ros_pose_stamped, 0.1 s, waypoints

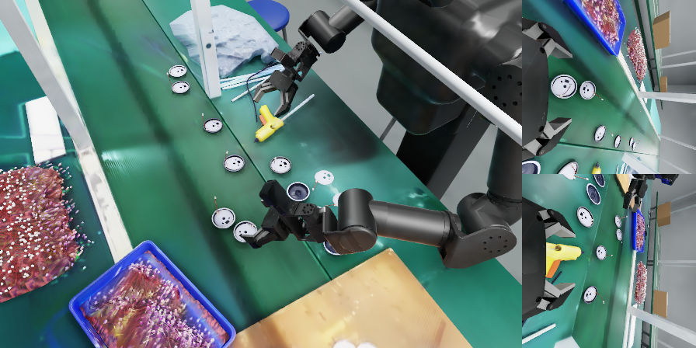R 211 -331 85, 80 22 -56, 27 -96 0, 87. L 435 -5 70, 48 -67 -57, -81 -59 1, 107. Camera 644 456 963, -27 -52 -81, -88 48 -1
right_pose: {position: {x: 0.2106, y: -0.3315, z: 0.0848}, orientation: {x: -0.875, y: -0.121, z: -0.465, w: 0.062}}
right_gripper: {position: 0.0869}
left_pose: {position: {x: 0.4350, y: -0.0053, z: 0.0703}, orientation: {x: 0.791, y: -0.401, z: 0.411, w: 0.212}}
left_gripper: {position: 0.1066}

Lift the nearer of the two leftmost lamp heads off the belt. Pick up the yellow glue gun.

right_pose: {position: {x: 0.2019, y: -0.3340, z: 0.0800}, orientation: {x: -0.877, y: -0.124, z: -0.459, w: 0.064}}
right_gripper: {position: 0.0865}
left_pose: {position: {x: 0.4331, y: -0.0100, z: 0.0670}, orientation: {x: 0.789, y: -0.405, z: 0.411, w: 0.210}}
